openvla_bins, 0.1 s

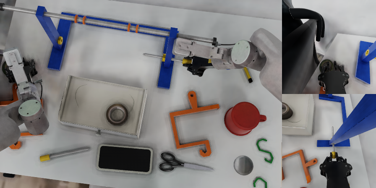R 143 -98 1097, -50 -3 87, 18 -98 7, 16. L -384 -96 1147, -39 -63 68, 92 -34 21, 23. Camera 1100, 0 -26 -97

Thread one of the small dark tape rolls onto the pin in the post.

128 128 128 128 128 128 0 128 128 128 128 128 128 0
